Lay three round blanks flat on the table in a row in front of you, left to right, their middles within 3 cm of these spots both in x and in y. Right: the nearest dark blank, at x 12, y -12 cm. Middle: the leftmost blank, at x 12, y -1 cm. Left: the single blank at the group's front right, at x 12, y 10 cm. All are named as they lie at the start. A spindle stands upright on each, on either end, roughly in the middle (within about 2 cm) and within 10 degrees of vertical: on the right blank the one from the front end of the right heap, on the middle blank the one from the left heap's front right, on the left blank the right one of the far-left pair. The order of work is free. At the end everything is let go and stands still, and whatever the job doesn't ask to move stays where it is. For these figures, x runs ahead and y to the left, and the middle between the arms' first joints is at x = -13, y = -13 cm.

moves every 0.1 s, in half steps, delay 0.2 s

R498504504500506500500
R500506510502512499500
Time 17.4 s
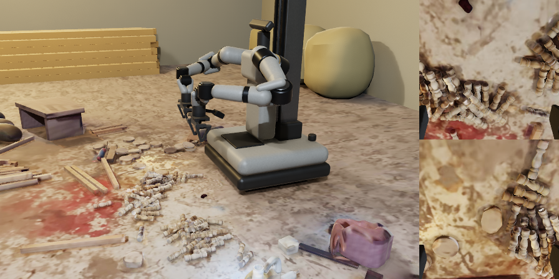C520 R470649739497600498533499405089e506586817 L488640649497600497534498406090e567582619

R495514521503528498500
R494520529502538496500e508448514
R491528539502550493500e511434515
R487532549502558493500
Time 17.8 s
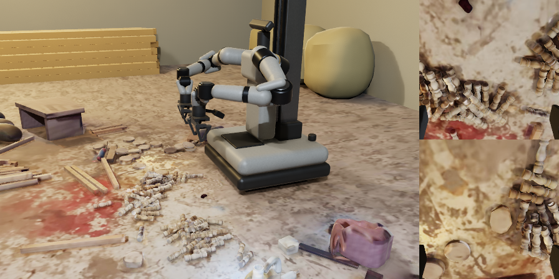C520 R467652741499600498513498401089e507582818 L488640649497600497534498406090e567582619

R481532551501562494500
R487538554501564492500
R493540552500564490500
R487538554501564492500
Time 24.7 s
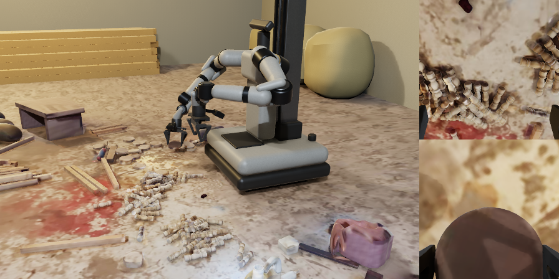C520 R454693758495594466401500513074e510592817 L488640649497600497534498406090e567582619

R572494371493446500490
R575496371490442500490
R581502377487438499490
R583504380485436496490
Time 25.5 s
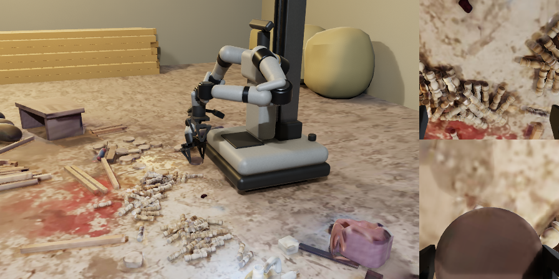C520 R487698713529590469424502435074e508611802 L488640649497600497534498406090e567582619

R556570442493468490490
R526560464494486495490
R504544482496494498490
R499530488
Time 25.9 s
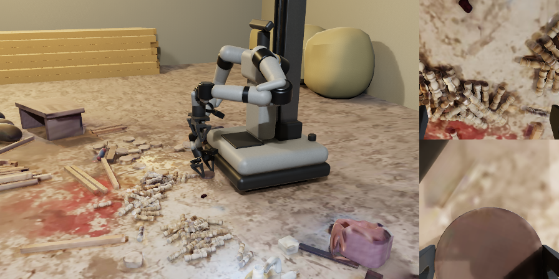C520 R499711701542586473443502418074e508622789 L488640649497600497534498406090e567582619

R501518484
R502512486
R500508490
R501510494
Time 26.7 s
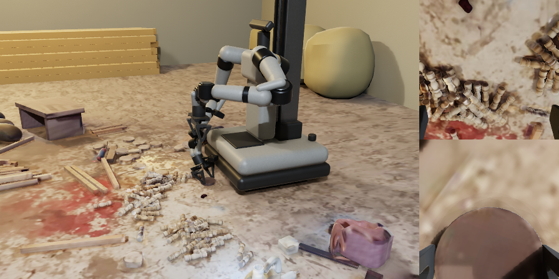C520 R499716700543586473444502417074e509626785 L488640649497600497534498406090e567582619

R496494501500500503517
R496492495498500501517
R498492494498500501514
R498494497
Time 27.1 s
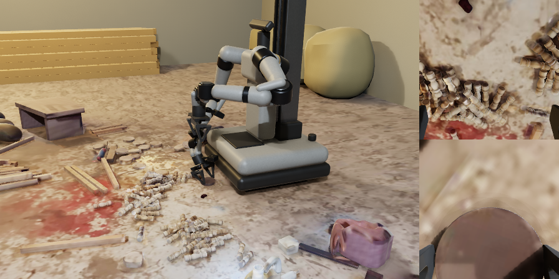C520 R499716700543586473444502417088e509626785 L488640649497600497534498406090e567582619

R498494497
R499496498
hold
hold
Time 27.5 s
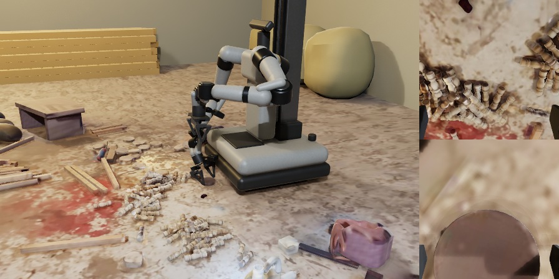C520 R498715699543586473444502417089e509626785 L488640649497600497534498406090e567582619

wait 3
R498494501498500501500
R497488502497500502500
R497482502
R497478502
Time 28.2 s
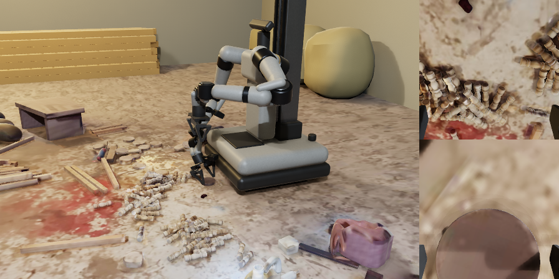C520 R498714700542586472444501417089e509625786 L488640649497600497534498406090e567582619

R497466502
R495460504
R478442511500506500500
R461428518500514500500
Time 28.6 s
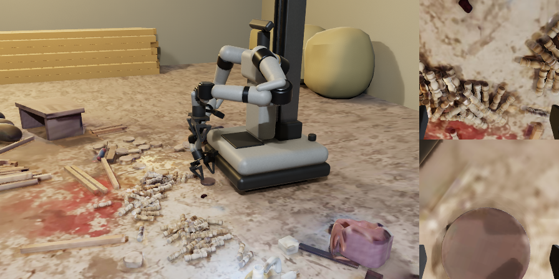C520 R498707700541586471444499417089e508622790 L488640649497600497534498406090e567582619

R422438532501536502500
R391456545503554500500
R378478550503564500500
R384488545500564500500
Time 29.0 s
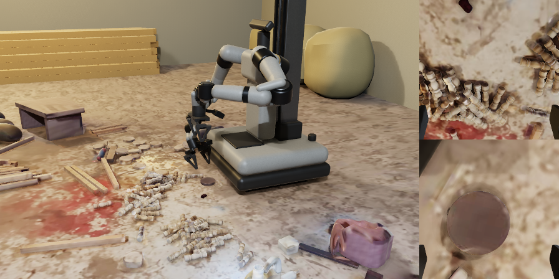C520 R484695705534586462426500433089e506616796 L488640649497600497534498406090e567582619

R390496543499564498500
R389498541500564500500
R385498542502564499500
R386500544500564497500
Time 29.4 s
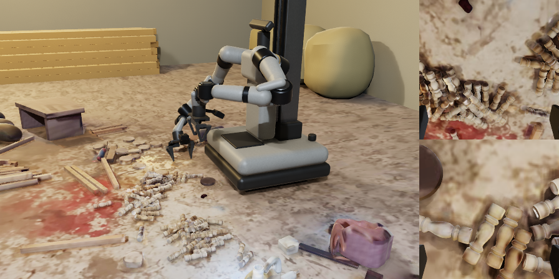C520 R459691713513586451404499473089e507614800 L488640649497600497534498406090e567582619

R387500538499564498500e507536472
R392500535497564500500e505540462
R398504537497566500500
R402506539498566497500
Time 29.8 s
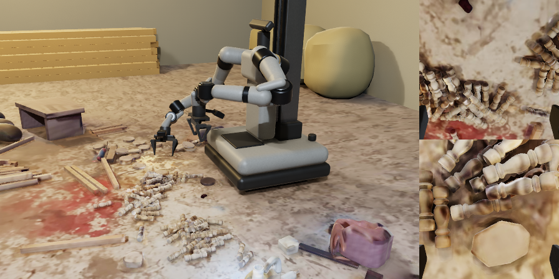C520 R435690724490587452402499519089e507618796 L488640649497600497534498406090e567582619

R409510542496564498500
R416514541497564500500
R427520546497566500500
R435526547496564498500
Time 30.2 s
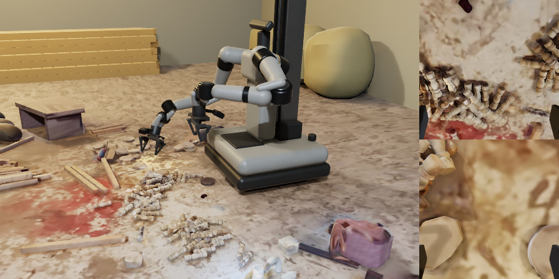C520 R416692735469587462421498561089e506624786 L488640649497600497534498406090e567582619

R441538545496560498500
R443544541496558498500
R461546521497542500500
R474544502496524501500
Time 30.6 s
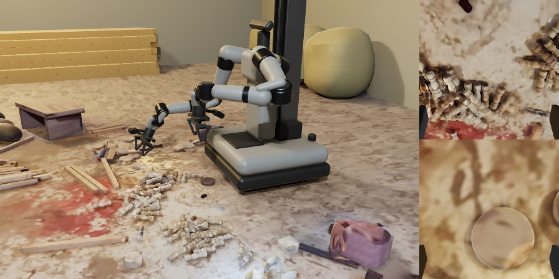C520 R403699748456587479456499590089e502626772 L488640649497600497534498406090e567582619

R486536495496512501500
R493526498498508501500
R493510498
R497502492
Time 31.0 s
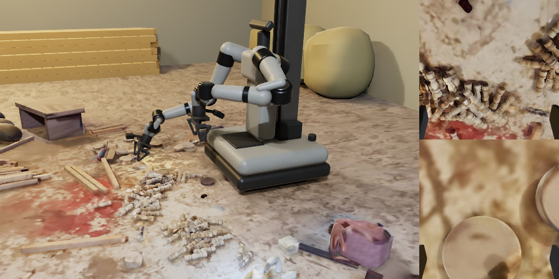C520 R400707750454587484467500594089e497623763 L488640649497600497534498406090e567582619

R498500494
R500504497
R502504496
R502504496
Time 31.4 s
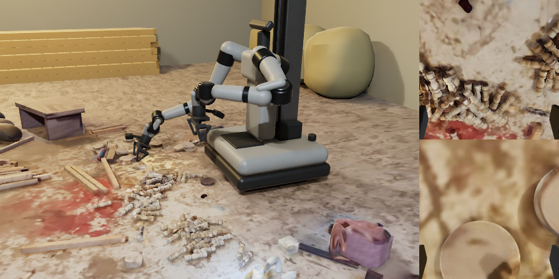C520 R399707749453587484467500594089e496622762 L488640649497600497534498406090e567582619

R502504496
hold
R501504502
hold
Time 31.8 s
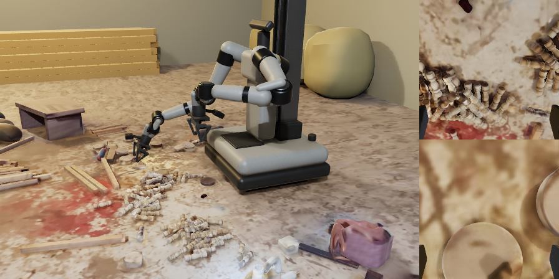C520 R399707749453587483467500594089e495622762 L488640649497600497534498406090e567582619

hold
hold
hold
hold
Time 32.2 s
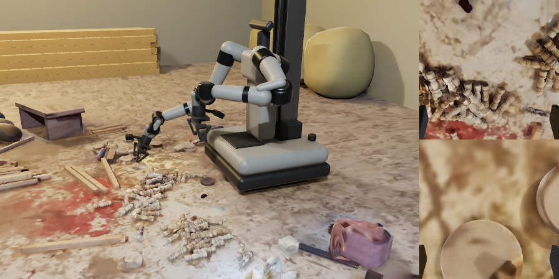C520 R399707749453587484467500594089e495621762 L488640649497600497534498406090e567582619

hold
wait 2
R505506496500500503500
R510512493498500507500
R514526492495500514500
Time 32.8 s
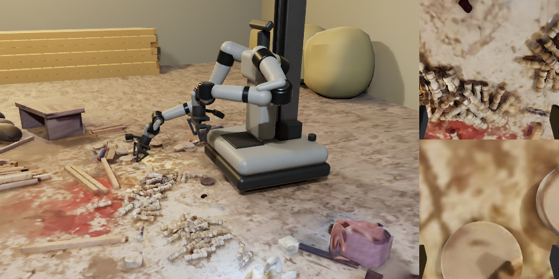C520 R399707749452586484467500594089e497623762 L488640649497600497534498406090e567582619

R518538497493500518500
R520540500493500518500
R518534501493502515500
R511520502494502512500
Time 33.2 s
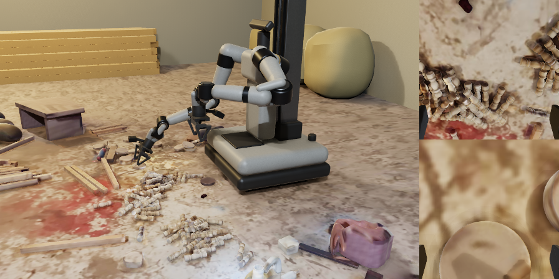C520 R401713748443580480467499594089e501628763 L488640649497600497534498406090e567582619

R507516500496500508500
R504512499498500507500
R504510499498500504500
R504508499498500504500
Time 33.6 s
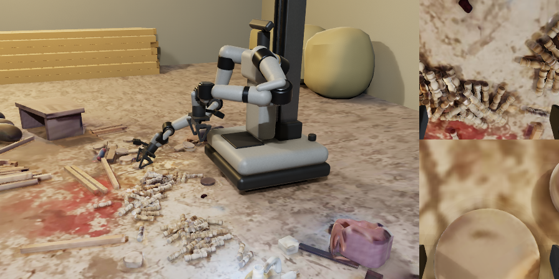C520 R402716748437574478467499594089e505631763 L488640649497600497534498406090e567582619

R507510500
R507508500498500501467
R506506501499500498467
R504504502499500498480
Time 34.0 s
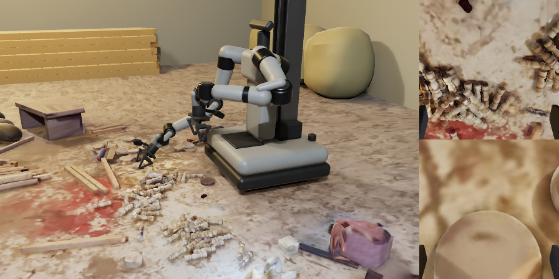C520 R402716748435572478467500594076e505631763 L488640649497600497534498406090e567582619

R504504502499500498484
R504504502500500500484
R504504502500502500484
R504504502
R504504499
R504504499
R503504500
hold
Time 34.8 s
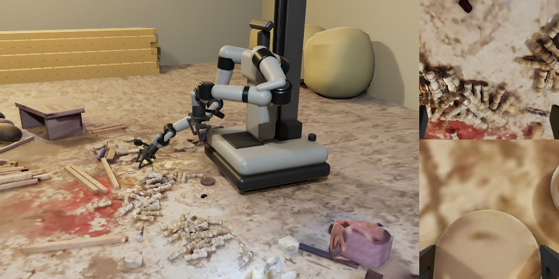C520 R402716748434572478467500594072e505631763 L488640649497600497534498406090e567582619

R503504500
R503504500
R503504500
R500496500502498496490
R500488500501498494490
R498478501503500490490
R494470495503498490490
R482444496506498488490
